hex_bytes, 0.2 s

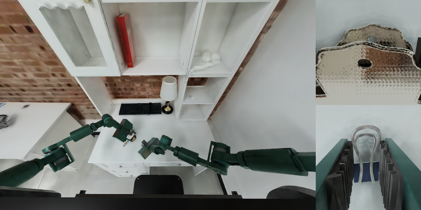R -115 815 317, -43 80 43, 69 -1 72, 18. L -218 804 386, 40 91 0, -33 14 -93, 66. Base. Camera 837, 0 73 68, 100 0 0

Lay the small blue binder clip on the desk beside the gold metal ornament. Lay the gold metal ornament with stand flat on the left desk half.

8217F17FA80380D80DFFF7FF804802800800800B19800800800
